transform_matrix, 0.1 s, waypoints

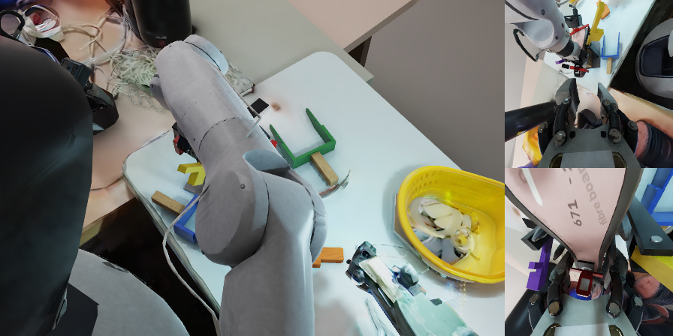R 479 158 137, 19 9 -98, -98 8 -18, 54. L 354 252 290, 38 -66 -64, -90 -10 -43, 34. Camera 16 -229 986, 46 28 -84, 52 -85 0
right matrix: -0.062 -0.981 0.186 0.479 -0.993 0.079 0.088 0.158 -0.101 -0.180 -0.979 0.137; gripper: 0.054
left matrix: -0.223 -0.897 0.382 0.354 -0.740 -0.099 -0.665 0.252 0.634 -0.431 -0.642 0.290; gripper: 0.034

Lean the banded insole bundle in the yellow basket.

right matrix: -0.060 -0.981 0.185 0.479 -0.992 0.079 0.098 0.158 -0.111 -0.178 -0.978 0.136; gripper: 0.013
left matrix: -0.222 -0.897 0.382 0.354 -0.741 -0.099 -0.664 0.252 0.633 -0.431 -0.643 0.291
